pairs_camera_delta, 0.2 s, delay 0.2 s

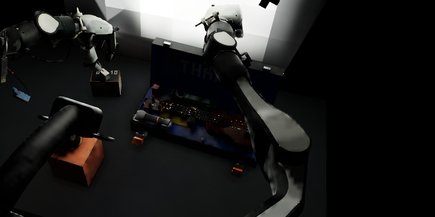R 144 -167 1088, -41 24 88, 31 -87 38, 16, tips -48 -92 64, -48 -50 69, -30 -74 2, -42 -74 -12, -52 -71 -29. L -171 -130 1157, 28 78 56, 51 -61 60, 31, tips 10 -98 78, 11 -41 79, 18 -73 14, 36 -72 5, 55 -70 -2. Camera 938, 0 -64 -77

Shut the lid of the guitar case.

R: position x=-18 y=+38 z=-41 rotation rx=+2.7 ry=+1.1 rz=-1.6 grip=-9 thumb thumb_x=+0 thumb_y=+0 thumb_z=+0 | L: position x=+0 y=+0 z=+0 rotation rx=+0.1 ry=+0.0 rz=+0.1 grip=+6 index index_x=+0 index_y=+0 index_z=+0
